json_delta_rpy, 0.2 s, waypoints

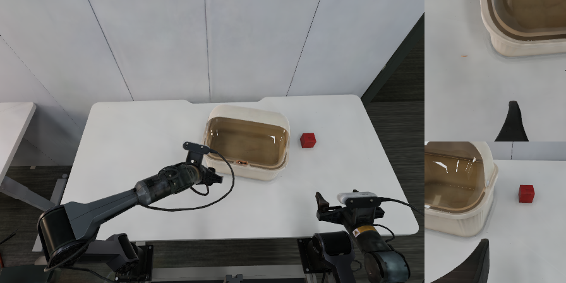R 112 -322 277, 86 -2 -51, 0 -100 3, 99. L 231 69 227, 47 -21 -86, -32 -95 6, 55. Camera -112 33 959, 53 0 -85, -4 -100 -2

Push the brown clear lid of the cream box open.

{"left": {"position": {"x": 11.5, "y": -33.5, "z": -6.0}, "rotation": {"roll": 0.6, "pitch": -1.4, "yaw": 0.9}, "grip": 0.54}}
